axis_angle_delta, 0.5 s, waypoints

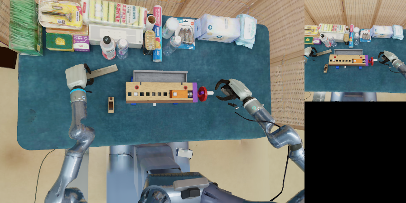R 424 -221 180, -12 76 -64, 98 0 -17, 29, tips -18 96 116, -36 120 140, -40 78 98, -55 78 85, -68 79 71. L 505 361 85, 16 -48 -86, 95 31 1, 22, tips -6 98 115, 12 116 145, 17 79 86, 33 80 75, 51 81 71. Camera 352 246 948, 4 -20 -98, -1 -98 20

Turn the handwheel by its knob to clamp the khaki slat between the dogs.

right position: -0.3 2.9 -1.1; gripper: 3.6; thumb: 0.0 0.0 0.0; index: 0.0 0.0 0.0
left position: 0.0 0.0 0.0; rotation: -0.46 -0.10 0.88 0.1; gripper: 3.0; thumb: 0.0 0.0 -0.1; index: 0.0 -0.1 0.0; little: 0.0 0.0 0.0
